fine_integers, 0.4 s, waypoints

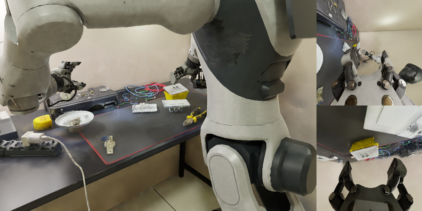R 352 -98 109, 51 3 -86, 19 97 15, 111. L 400 367 220, 56 -83 -1, -1 -1 100, 65. Camera -419 628 420, 74 -56 -38, -61 -80 0
35224,-9769,10939,3090,25877,1250,11120,39961,36728,21960,15307,4611,4764,6517

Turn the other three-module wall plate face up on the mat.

36507,-12855,10901,-2917,25229,639,11146,39932,36731,21943,15303,4607,4770,6580
